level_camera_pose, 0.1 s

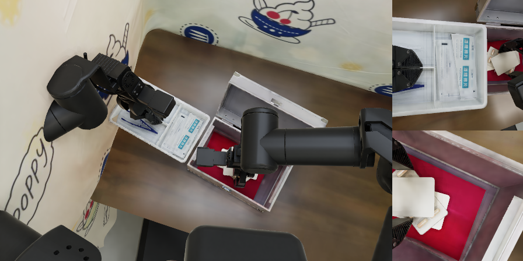R 125 1064 131, 1 100 0, 8 0 100, 73. L -103 937 242, 30 94 -17, -50 0 -87, 2. Camera 1103, 0 98 22, 100 0 0
R531766283501600500508500600073 L474734310530594483450500413002

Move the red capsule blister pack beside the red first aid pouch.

R531766283501600500508500600070 L474734310530594483450500413000
